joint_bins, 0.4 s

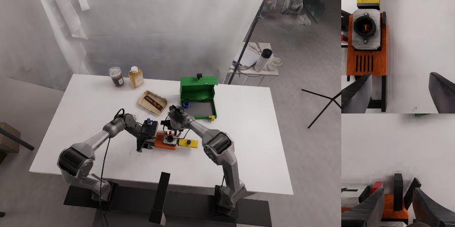R joints 58 120 -88 -6 60 51, 333 -39 78, 13 -2 -99, -10 -99 0, 33. L joints -27 86 -56 -32 58 86, 222 85 142, -5 -46 -89, -99 11 -1, 63. Camera -150 -30 1059, 51 2 -86, 6 -100 1

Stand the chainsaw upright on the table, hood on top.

129 133 138 127 113 131 81 128 128 128 128 128 128 160
